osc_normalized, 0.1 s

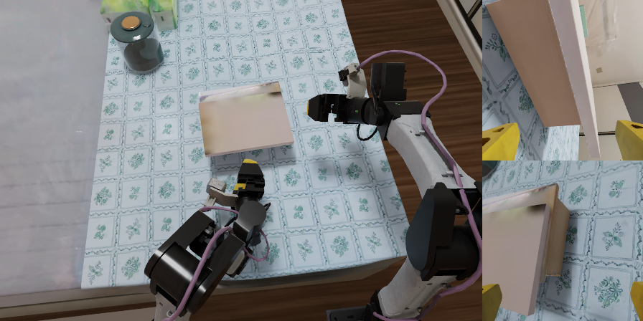R 490 -190 171, 60 45 -66, 19 -88 -43, 94. L 378 26 87, 99 -6 -14, 13 -20 97, 68. Camera 15 55 874, 45 -2 -89, -10 -99 -2

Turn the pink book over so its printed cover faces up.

[0.000, 0.000, 0.000, 0.000, 0.000, 0.000, -1.00, 0.014, -0.002, 0.001, -0.023, -0.013, 0.021, -0.41]
